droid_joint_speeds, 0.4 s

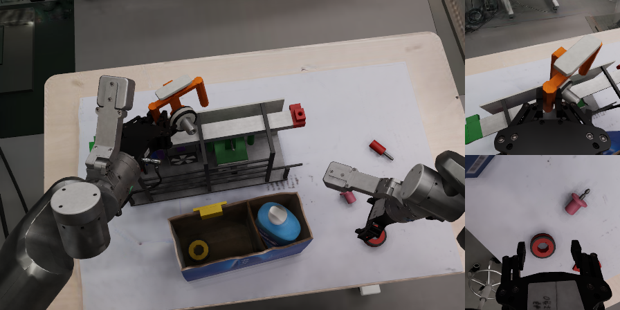R joints 59 73 -78 -108 30 58 42, 368 -307 94, 12 12 -99, 84 -54 4, 59. L joints -41 32 41 -114 -93 46 55, 533 64 295, 78 -34 -53, -31 -94 14, 14. Camera 175 -16 1030, 35 -5 -93, -13 -99 0

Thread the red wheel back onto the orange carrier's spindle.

[0.04, -0.06, -0.26, 0.18, -0.33, -0.09, 0.24, 0.14, 0.00, 0.00, 0.00, 0.00, 0.00, 0.00, 0.00, 1.00]
